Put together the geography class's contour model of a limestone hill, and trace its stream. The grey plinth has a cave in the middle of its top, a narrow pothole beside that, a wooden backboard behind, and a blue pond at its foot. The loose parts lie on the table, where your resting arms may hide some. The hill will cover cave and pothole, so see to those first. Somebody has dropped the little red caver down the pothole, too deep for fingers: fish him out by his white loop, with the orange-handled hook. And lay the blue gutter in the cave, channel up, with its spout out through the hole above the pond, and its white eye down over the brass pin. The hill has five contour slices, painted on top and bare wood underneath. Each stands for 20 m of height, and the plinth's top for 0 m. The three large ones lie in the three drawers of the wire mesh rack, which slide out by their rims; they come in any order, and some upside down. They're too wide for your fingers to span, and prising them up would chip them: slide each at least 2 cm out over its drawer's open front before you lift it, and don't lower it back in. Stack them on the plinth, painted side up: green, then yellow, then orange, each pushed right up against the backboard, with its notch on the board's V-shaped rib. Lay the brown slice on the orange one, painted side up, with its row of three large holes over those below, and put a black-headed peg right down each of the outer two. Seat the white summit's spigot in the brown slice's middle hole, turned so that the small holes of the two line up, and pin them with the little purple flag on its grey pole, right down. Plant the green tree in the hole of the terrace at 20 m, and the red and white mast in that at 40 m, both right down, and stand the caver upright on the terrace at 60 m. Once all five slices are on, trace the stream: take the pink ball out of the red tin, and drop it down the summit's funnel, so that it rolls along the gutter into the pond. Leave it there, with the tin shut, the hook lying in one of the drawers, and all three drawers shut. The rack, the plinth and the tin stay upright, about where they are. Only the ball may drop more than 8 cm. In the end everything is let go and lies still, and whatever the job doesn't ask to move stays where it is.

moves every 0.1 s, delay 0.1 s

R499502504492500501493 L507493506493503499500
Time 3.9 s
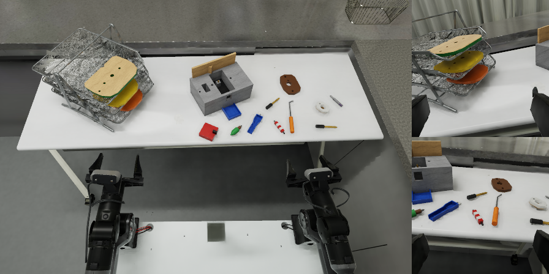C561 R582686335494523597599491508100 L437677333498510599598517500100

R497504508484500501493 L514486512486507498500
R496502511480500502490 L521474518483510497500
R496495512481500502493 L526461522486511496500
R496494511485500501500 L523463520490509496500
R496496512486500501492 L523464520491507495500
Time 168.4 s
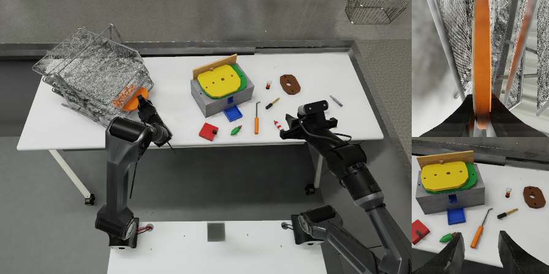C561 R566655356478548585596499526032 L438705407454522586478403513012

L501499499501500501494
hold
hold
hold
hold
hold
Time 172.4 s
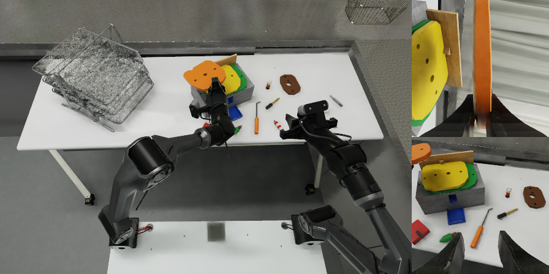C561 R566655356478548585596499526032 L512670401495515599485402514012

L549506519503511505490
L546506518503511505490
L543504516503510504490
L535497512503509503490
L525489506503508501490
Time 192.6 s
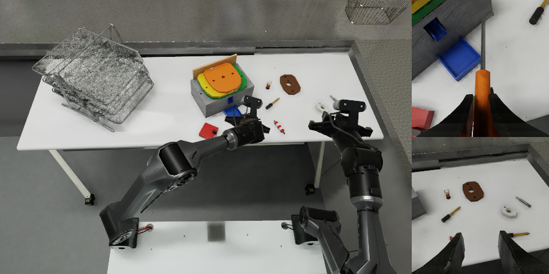C561 R593654356511548587599499488032 L538700379506577563596513476015

R467504498499487500500 L480490488494505500490
R466505498498486499500 L478490490494505499490
R463506499498484499500 L475490490493505498490
R469506499498487499500 L479494492494504498490
R466504499499486499500 L477494493494503497490
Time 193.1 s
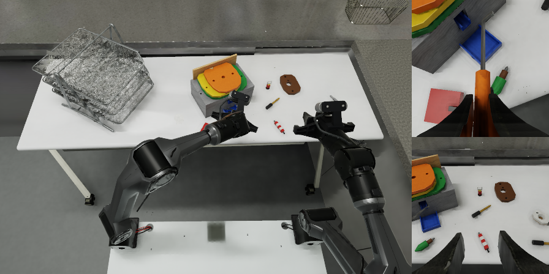C561 R578654356492548588600500509032 L526692375507582557594513469015

R462503500499484499500 L475494494494503497490
R468503501499486499500 L480497494495502497490
R482501501500492499500 L478496497495502496490
R492500500501496499500 L475496498495502495490
R496499500 L481499498496502495490
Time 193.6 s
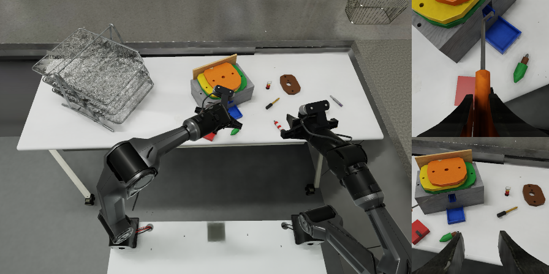C561 R567655356478549585597500525032 L513686373509584553593512466015

R498500500 L479499500496501495490
L476498501496500494490
L483500501497500494490
L481500504497499494490
L478500505498498493490
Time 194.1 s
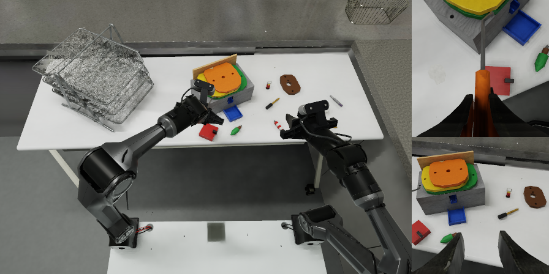C561 R566655356477548585597500526032 L499681373511585551593509466014

L484502504498499493490
L481501506499499493490
L478499508499498492490
L484501508499498492490
L482501510500497492490
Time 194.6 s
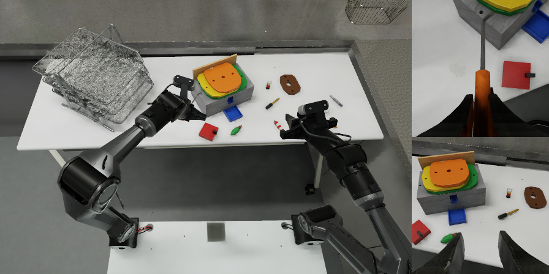C561 R566655356477548585596499527032 L485676374512585552595506468014

L480500511501496492490
L485501511501497492490
L482500514501496492490
L479500516502495492490
L485501515502496492490
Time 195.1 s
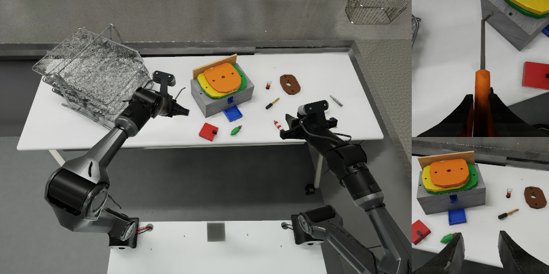C561 R566655356477548585596499527032 L471673376511583554596504473014

L483501517503495492490
L479500519503494491490
L484501519503495492490
L481501521504495492490
L478502524504494492490
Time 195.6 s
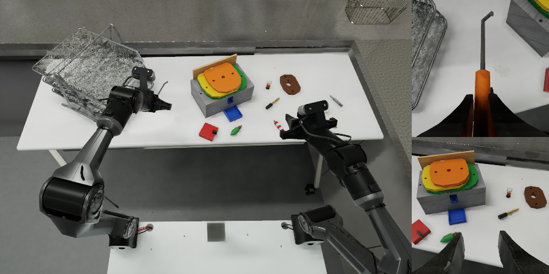C561 R566655356477548585596499527032 L458670378509582557598503479014

L483502523504494492490
L480501526505494492490
L477500529505493492490
L482501528505494493490
L480501532506494493490
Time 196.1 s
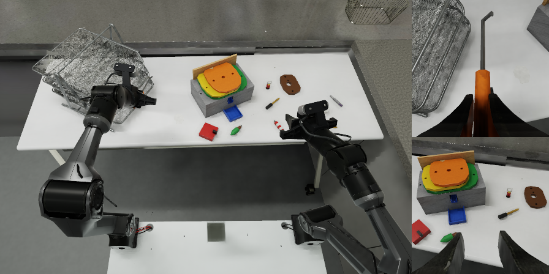C561 R566655356477548585596499527032 L445669382507580560599503485014

L476500535507493493490
L480500533506494493490
L477500534507494493490
L474500537507493493490
L479501535507494493490
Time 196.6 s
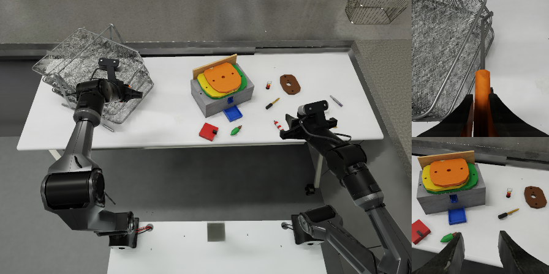C561 R566655356477548585596499527032 L434668388503578563600504491014

L477501536508494493490
L473500538508494493490
L478500536508494494490
L475500537509494494490
L472499539509494494490
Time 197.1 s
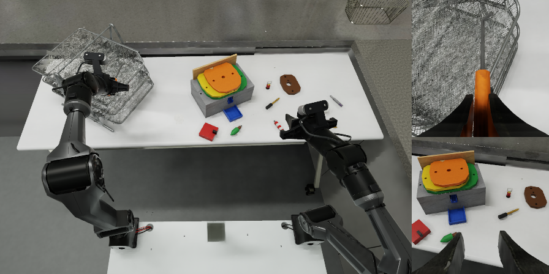C561 R566655356477548585596499527032 L422669395500576565600504495014

L477499536509495494490
L477499535509494494490
L478499534509494494490
L479498535510495495490
L479498534510495495490
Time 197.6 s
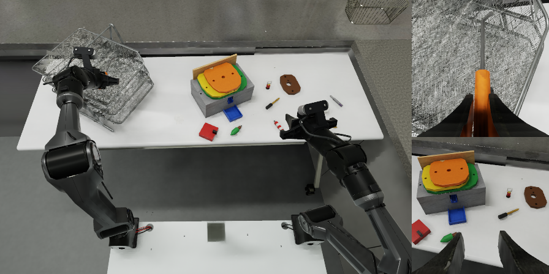C561 R566655356477548585596499527032 L412670403498574567600505497014

L486497528509495494490
L493496522508495494490
L498495518508495493490
L499495517508496493490
L499496517508496493490
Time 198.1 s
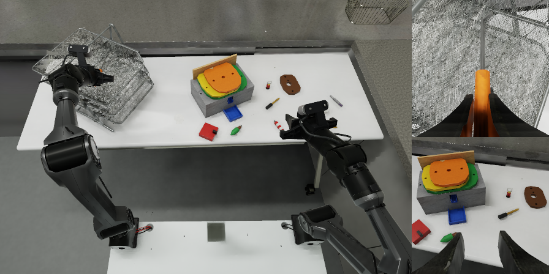C561 R566655356477548585596499527032 L408671406497573569600506498014

L499496517508496494490
L500496514507496495490
L500496510505497496490
L501502509503498497490
L502509510
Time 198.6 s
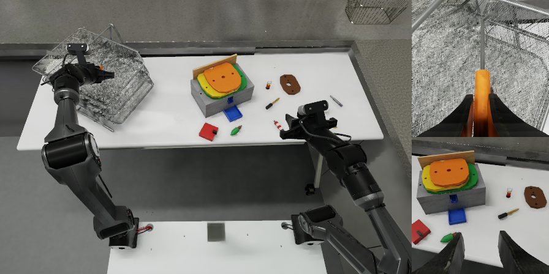C561 R566655356477548585596499527032 L407670410498568573600502501014

L501515507
L502517504
L504518501
L505518499
L505517499
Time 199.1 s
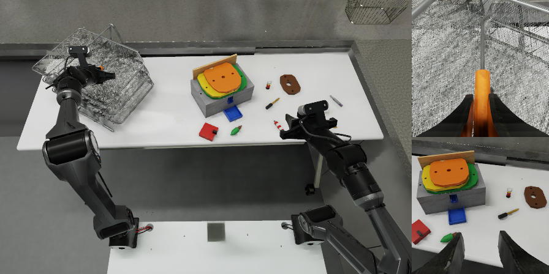C561 R566655356477548585596499527032 L406675413497567574600501503014

L505512499
L505511498
L506511498
L506513498
L505514498
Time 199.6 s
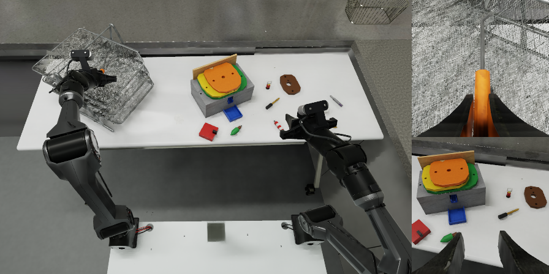C561 R566655356477548585596499527032 L406679413497567574600501503014

L506511498
L506508497
L506506497
L506505497
L506504497
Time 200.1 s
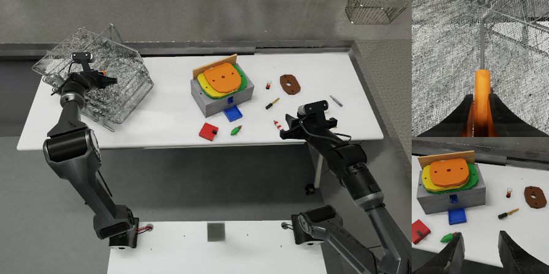C561 R566655356477548585596499527032 L406681413497567574600501503014

L506505497
L505503498
L503501498
L502500499
hold
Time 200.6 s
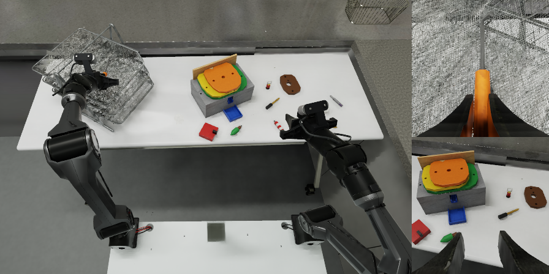C561 R566655356477548585596499527032 L407682412498568574600500503014

hold
hold
L500499499500500500520
L500498499500500500520
L500499500500500500514
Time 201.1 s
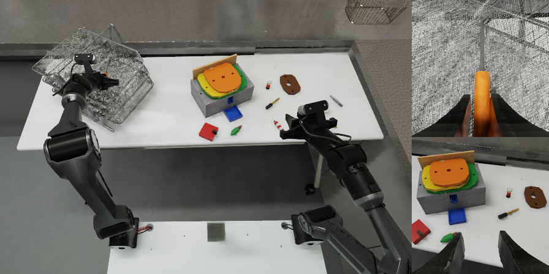C561 R566655356477548585596499527032 L408682412498568574600500502026

hold
hold
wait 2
L499492496
L499485492
L498478490
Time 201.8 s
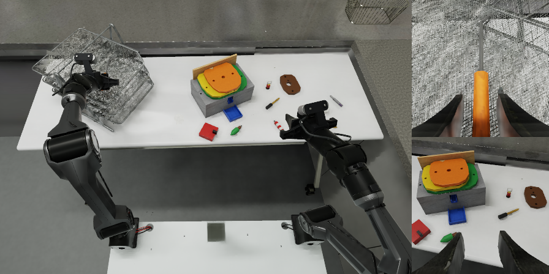C561 R566655356477548585596499527032 L408681412499568573600500502033

L497474489
L496472489
L495470488
L495479492
L495488496
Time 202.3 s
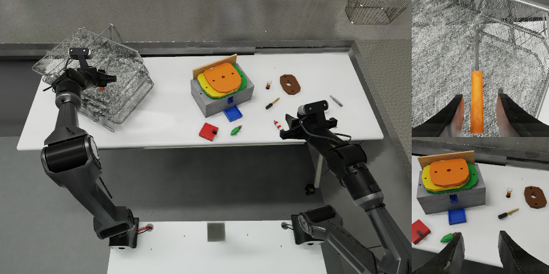C561 R566655356477548585596499527032 L409671407499568573600500501033

L494496500
L494498501
L494497501
L495499501
L497500501
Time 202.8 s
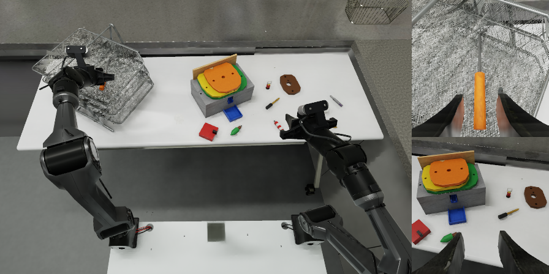C561 R566655356477548585596499527032 L408669406499568574600501501033

hold
hold
hold
hold
hold
hold
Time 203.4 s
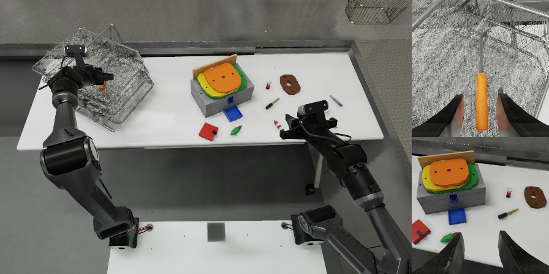C561 R566655356477548585596499527032 L408669407498568574600501502033

hold
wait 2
L512500501498506505500
L523501501497512511500
L531502501496516514494
L536503501496518516494
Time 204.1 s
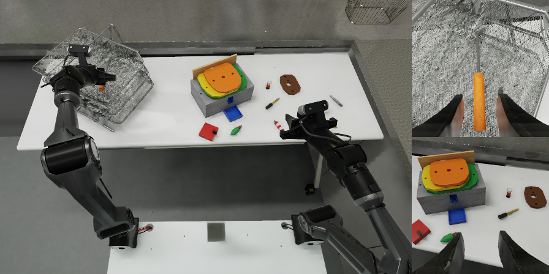C561 R566655356477548585596499527032 L411669407498569572600506496032

L534502501496519517494
L532501501496519517500
L529502500496518518495
L528503500496518518500
L526506499496517518495
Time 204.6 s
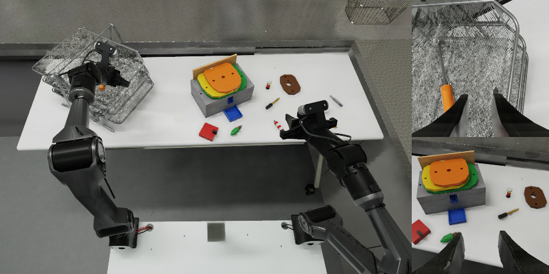C561 R566655356477548585596499527032 L423671408500573568592527470023

L524506499496517518500
L522508500495517518495
L521508500495517518500
L520509499495517519495
L519509499495517519500
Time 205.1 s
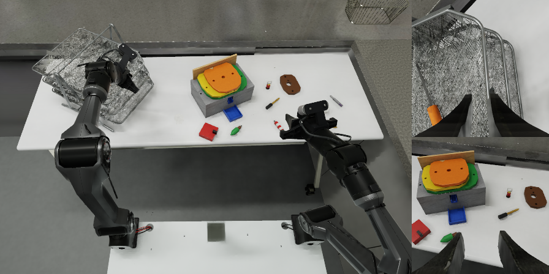C561 R566655356477548585596499527032 L432673408499577564574544449016

L517510499495517520495
L515510498495516520500
L513511498495516520500
L512510498495516520500
L511511498495516521500
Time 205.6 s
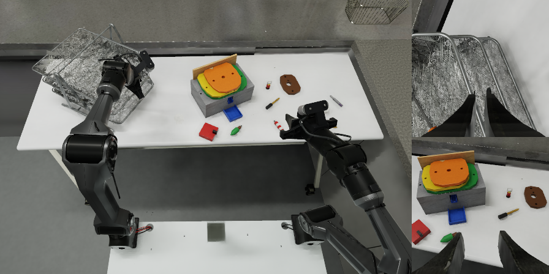C561 R566655356477548585596499527032 L439677408493580559549554432010

L511511497495516521500
L510511497494516521495
L509511497494515521495
L507511497494515522494
L506511496494515522500
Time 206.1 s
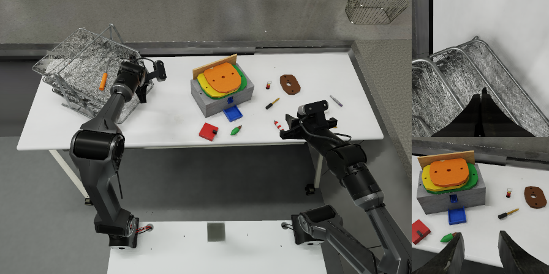C561 R566655356477548585596499527032 L444681408486582556519558420001

L504511496493515522500
L502512496493515523500
L500513495493514523500
L499512495493514524500
L497514494492513524500
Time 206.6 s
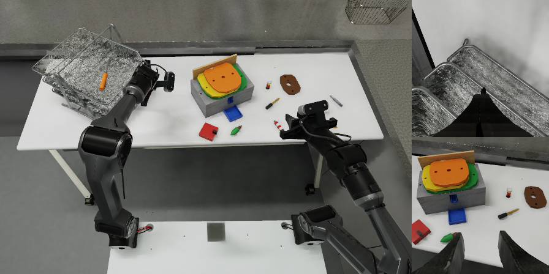C561 R566655356477548585596499527032 L447686408477581554488553416000

L495516492491513525500
L491517491490513525500
L489517491489512526500
L486517491489512526500
L485517490488511526500
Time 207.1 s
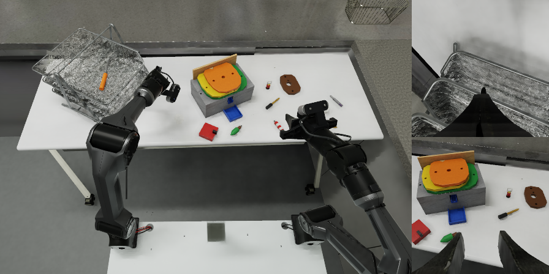C561 R566655356477548585596499527032 L447692408467579552460538417000

L482518489488511527500
L479518489488510527500
L477517489487510528500
L474516488487509528500
L479509489490506522500
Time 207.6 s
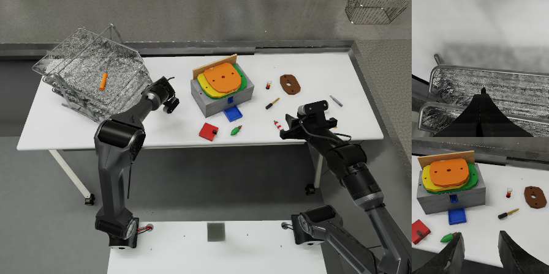C561 R566655356477548585596499527032 L444700407456575549440516422000

L483503490493503516500
L486497491496501512500
L487496491497500511500
L487496490497500511500
L488496491497499510500
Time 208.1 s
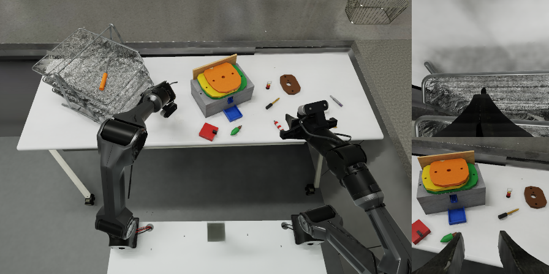C561 R566655356477548585596499527032 L442703407452573548435507424000

L490496492497499508500
L492495495498499505500
L490497499499499503500
L488497503
L485498506
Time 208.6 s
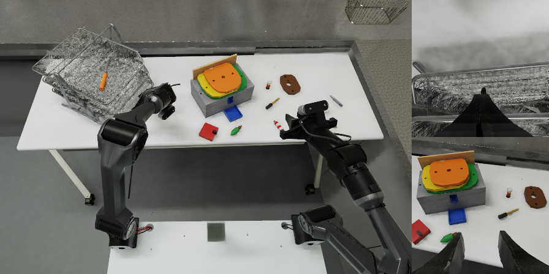C561 R566655356477548585596499527032 L440702405446571546435500424000

L483498508
L485498509
L489498511
L491499511
L491499511
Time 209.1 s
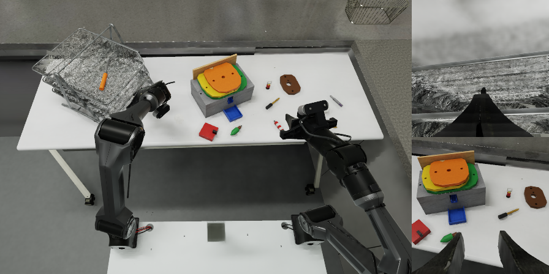C561 R566655356477548585596499527032 L434702406445571544436498423000

L491499511
L491499511
L494499509
L497499507
L497498506
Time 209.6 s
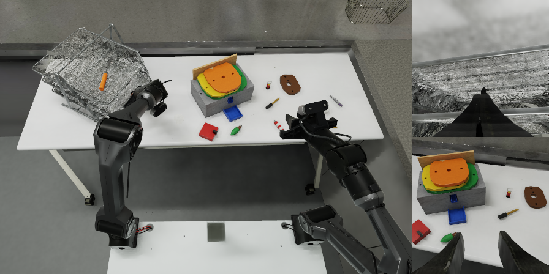C561 R566655356477548585596499527032 L432702408445571545435498424000

L497498506
L504498503
L510497499
L515498496
L516498494
L515498492
L509498493
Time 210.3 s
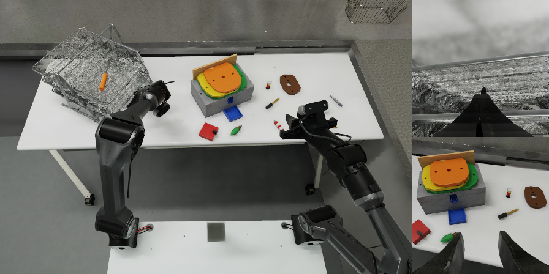C561 R566655356477548585596499527032 L435702407446571546435499424000

L507498494
L507499494
L508499493
L508499493
L508498493
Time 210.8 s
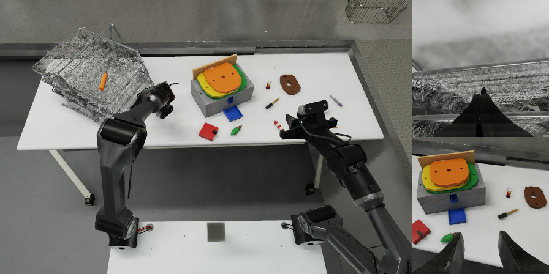C561 R566655356477548585596499527032 L438702406446571546435500424000

L505498494
L503498495
L501499496
L501499497
L501499497
L501499497
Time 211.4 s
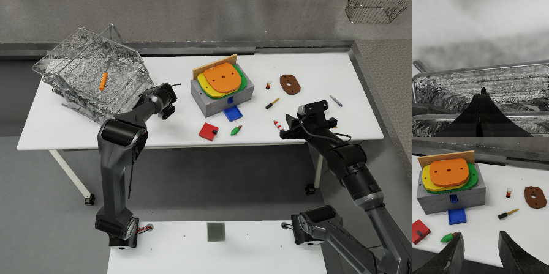C561 R566655356477548585596499527032 L440702405446571546435500424000

L501500498
L500500498
hold
hold
hold
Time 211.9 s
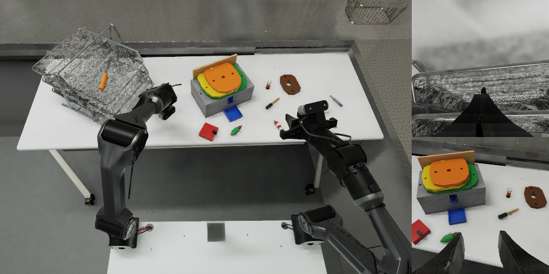C561 R566655356477548585596499527032 L440701404446571546435500424000

hold
L499515498500495500500
L499530496500490500500
L499528496500492500500
L498533496499491500500
L497536495499489501500
L497528496499491501500
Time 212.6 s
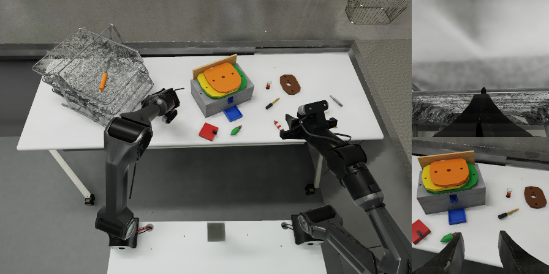C561 R566655356477548585596499527032 L440711402442571540444500417000

L499514499500495501500
L499502502
L499499503
L499499502
L498500501
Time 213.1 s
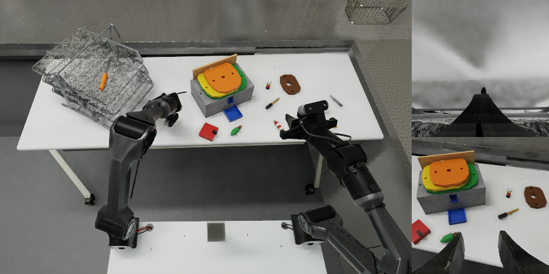C561 R566655356477548585596499527032 L440716401440571536449500414000

L498500501
hold
L495500503
L490500505
L486500507
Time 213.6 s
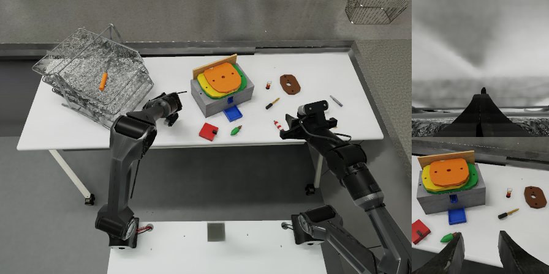C561 R566655356477548585596499527032 L440716402439571536449500414000

L484500508
L485500508
L488500508
L490500508
L491500508
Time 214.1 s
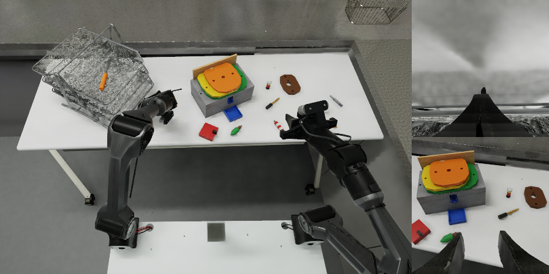C561 R566655356477548585596499527032 L434716404438570535450499413000

L491500508
L491500508
L494500507
L495500505
L495499504
